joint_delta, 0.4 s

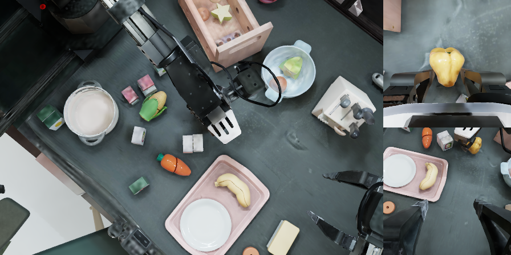R joints -14 -39 56 36 35 -51, -4 -176 191, -17 70 -70, 97 26 2, 62. L joints -3 20 18 12 51 -86, 9 71 20, 16 -3 -99, -26 -97 -1, 43. Camera -107 17 731, 9 9 -99, 66 -75 -1

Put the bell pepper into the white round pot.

R500500500500500500501 L491405497471608495457
